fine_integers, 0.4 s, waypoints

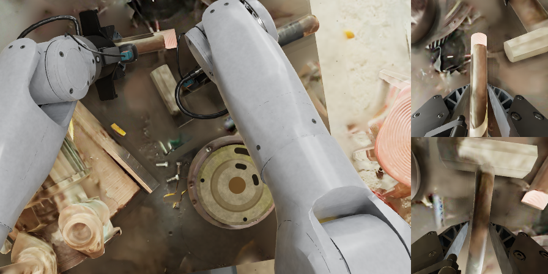R 537 -136 29, 0 0 -100, 90 43 1, 33. L 601 37 24, 27 -29 -92, -96 -4 -27, 33. Camera 431 -73 866, -1 -2 -100, -16 -99 2
53717,-13629,2911,16768,26546,99,3285,60072,3740,2396,21636,-21708,6315,3275

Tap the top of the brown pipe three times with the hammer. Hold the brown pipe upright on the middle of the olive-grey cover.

53578,-13724,1634,16611,26584,-80,5368,60145,3571,2463,21732,-21673,6379,4960
